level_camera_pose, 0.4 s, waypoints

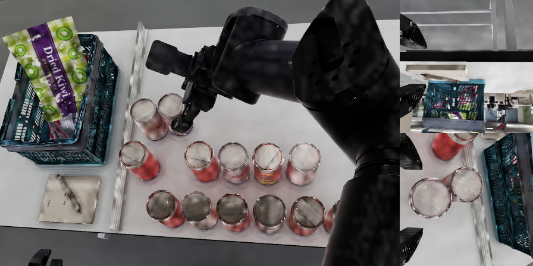R -170 750 382, -51 85 13, 25 0 97, 85. L -494 833 53, 7 31 95, 3 -95 30, 54. Camera 866, -15 91 38, 99 16 0
R457688346449585513525500597085 L376708263507531595503405530054

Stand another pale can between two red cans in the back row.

R451699347449585512524500597081 L376708263508530595503405530055
